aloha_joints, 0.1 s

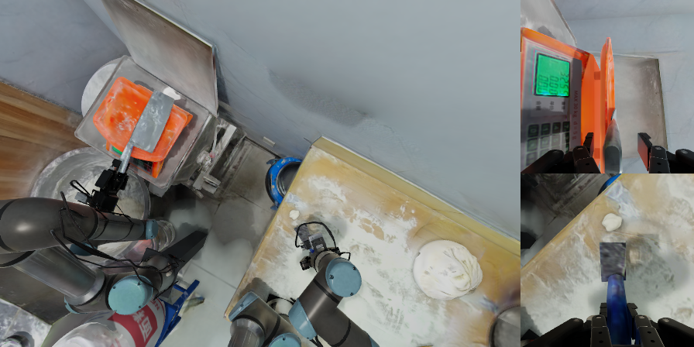R joints 69 -112 128 -103 -95 119, 323 -276 183, -7 -7 -99, 65 -76 1, 25. L joints 115 -50 151 -279 -115 94, 394 473 199, 100 -1 -5, 5 -4 100, 54. Camera 460 -9 1023, 8 1 -100, 34 -94 1
[2.002, -0.869, 2.644, -4.863, -2.011, 1.632, 0.62, 1.208, -1.960, 2.238, -1.802, -1.664, 2.077, 0.29]

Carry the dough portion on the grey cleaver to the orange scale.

[1.989, -0.856, 2.633, -4.874, -1.996, 1.627, 0.16, 1.208, -1.960, 2.238, -1.802, -1.664, 2.077, 0.00]
